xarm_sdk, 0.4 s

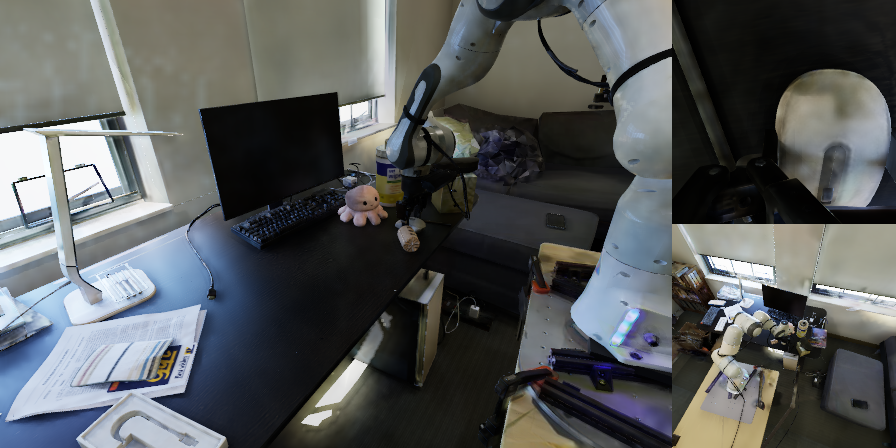R 489 -318 18, 0 0 -100, 21 98 0, 62. Camera 154 625 504, 50 -75 -44, -85 -53 -5
arm.set_servo_cartesian([489.1, -318.1, 17.9, 179.7, 0.0, 167.8])
arm.set_gripper_position(602)

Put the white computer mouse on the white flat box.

arm.set_servo_cartesian([488.6, -301.1, 85.7, 179.7, -0.1, 168.8])
arm.set_gripper_position(219)
